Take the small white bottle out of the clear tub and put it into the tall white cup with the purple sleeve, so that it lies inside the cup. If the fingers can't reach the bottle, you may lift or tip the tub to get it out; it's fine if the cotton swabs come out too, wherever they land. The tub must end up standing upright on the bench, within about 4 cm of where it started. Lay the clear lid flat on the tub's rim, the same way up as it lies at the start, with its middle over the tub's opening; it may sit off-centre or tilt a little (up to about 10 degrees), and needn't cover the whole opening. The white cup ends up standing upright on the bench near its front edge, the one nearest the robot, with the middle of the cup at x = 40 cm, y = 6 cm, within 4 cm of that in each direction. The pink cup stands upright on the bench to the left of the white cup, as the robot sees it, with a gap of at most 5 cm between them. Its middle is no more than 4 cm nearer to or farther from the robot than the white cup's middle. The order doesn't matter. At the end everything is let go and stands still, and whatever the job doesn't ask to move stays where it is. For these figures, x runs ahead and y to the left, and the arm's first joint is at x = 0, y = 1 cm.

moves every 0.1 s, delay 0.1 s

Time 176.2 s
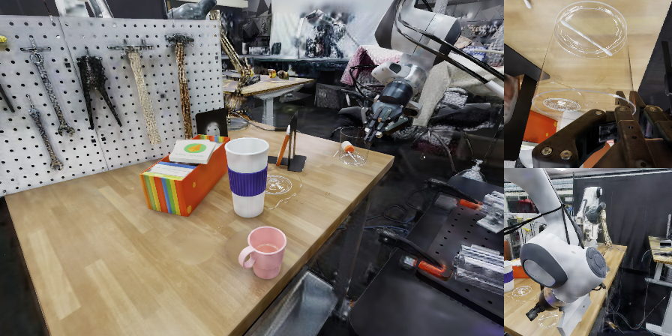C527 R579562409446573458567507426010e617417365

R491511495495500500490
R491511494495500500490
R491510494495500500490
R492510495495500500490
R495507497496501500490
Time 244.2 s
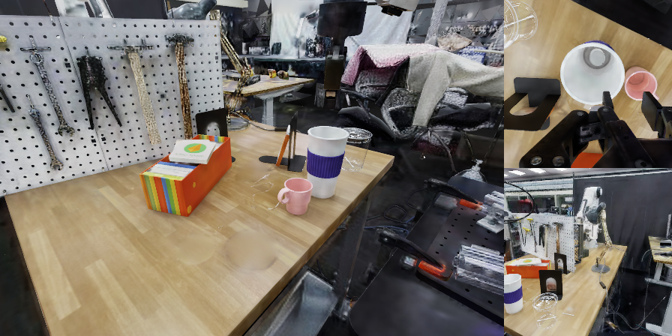C527 R538528374503600507469508405036e608407291

done
